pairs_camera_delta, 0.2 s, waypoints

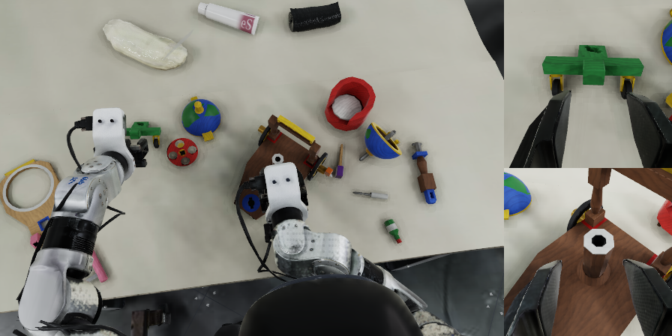R 46 6 655, -8 -68 73, 99 -16 -5, 46. L -226 -50 697, -1 -42 91, 100 -3 -1, 41. Camera 686, 0 -37 -93

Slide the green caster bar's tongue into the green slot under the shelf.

R: position x=+3 y=-12 z=+13 rotation rx=-0.2 ry=+0.1 rz=-0.1 grip=+1 | L: position x=-7 y=-8 z=+17 rotation rx=-0.3 ry=-0.5 rz=-0.2 grip=+1
